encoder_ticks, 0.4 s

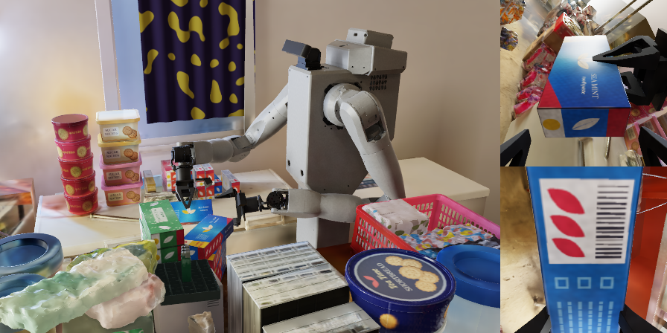R joints -35 -30 42 97 34 39 69, 578 8 58, 8 62 -78, 12 77 62, 38. L joints -25 5 -18 -124 48 10 -12, 463 46 48, 95 -29 -13, -9 -64 77, 89. Camera 926 1636 820, -32 -88 -34, -94 34 0
1652,1711,2530,3150,2433,2495,2832,38,1759,2101,1846,641,2595,2161,1907,89

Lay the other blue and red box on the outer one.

1648,1711,2527,3151,2428,2499,2822,0,1763,2102,1849,641,2594,2162,1906,90
